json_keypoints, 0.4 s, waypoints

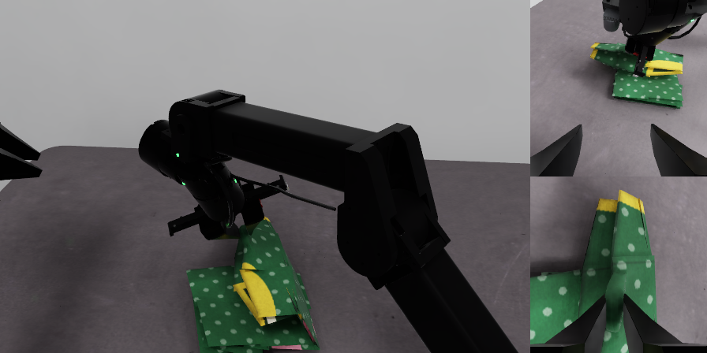R 378 37 113, 50 -22 -83, 18 -92 35, 13. L 289 293 258, 37 -75 -55, -89 -45 1, 51. Camera -309 -53 564, 88 8 -46, 9 -100 0
{"right": {"points": [316.9, 63.7, 213.0, 374.6, 52.0, 107.1, 380.4, 22.1, 118.6]}, "left": {"points": [245.2, 382.7, 324.9, 257.5, 276.9, 259.0, 321.2, 309.1, 258.0]}}

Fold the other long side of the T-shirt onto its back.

{"right": {"points": [336.9, 8.3, 312.2, 389.2, 36.2, 207.4, 392.4, 16.5, 205.7]}, "left": {"points": [245.3, 382.7, 324.9, 258.1, 277.0, 259.2, 321.1, 308.8, 258.3]}}
